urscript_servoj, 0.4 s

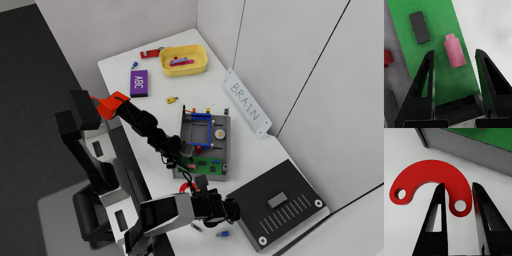R joints -14 107 -69 61 48 -96, 273 -272 113, 4 78 -63, 99 -11 -8, 22. L joints -63 144 -138 45 14 -13, 290 -163 117, 48 -49 -73, -73 -69 -1, 36. Camera 107 -571 1157, 23 45 -86, 90 -45 0
servoj([-0.2501, 1.8685, -1.2038, 1.0651, 0.8422, -1.6737]) # right
rq_move(200) # right
servoj([-1.0930, 2.5110, -2.4040, 0.7797, 0.2367, -0.2346]) # left
rq_move(165) # left

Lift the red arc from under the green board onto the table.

rq_move(255) # right
servoj([-1.1105, 2.4913, -2.5242, 0.8610, 0.3770, -0.2085]) # left
